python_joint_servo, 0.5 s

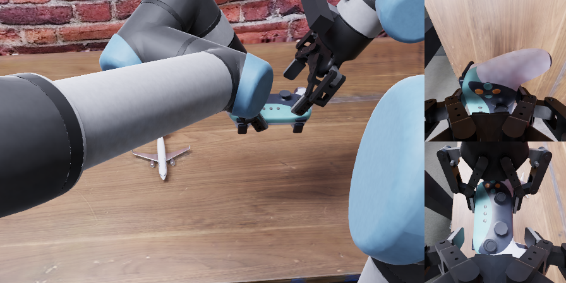R joints -196 -95 108 -96 -61 -105, 472 -121 286, 3 50 -86, 100 -5 1, 85. L joints -217 -83 108 -132 -115 -127, 475 -64 250, -3 -49 -87, 100 -6 0, 64. Camera -193 76 845, 71 -7 -70, -9 -100 0
right.servo_j([-3.425, -1.653, 1.891, -1.684, -1.059, -1.830])
right.gripper.move(0.085)
left.servo_j([-3.783, -1.450, 1.888, -2.309, -2.004, -2.210])
left.gripper.move(0.064)

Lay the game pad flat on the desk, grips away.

right.servo_j([-3.464, -1.669, 1.820, -1.570, -1.069, -2.324])
left.gripper.move(0.024)
